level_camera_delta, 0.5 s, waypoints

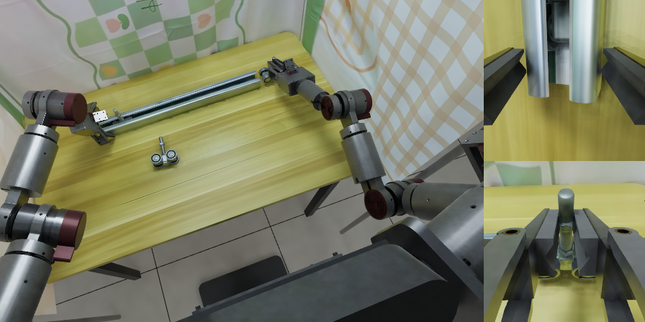R 105 866 714, -32 51 80, 93 2 36, 11. L -430 926 516, 3 93 37, 34 34 -88, 59. Camera 954, 0 92 39, 100 0 0

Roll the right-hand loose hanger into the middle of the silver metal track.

R502508502501500499489 L500500500500500500492
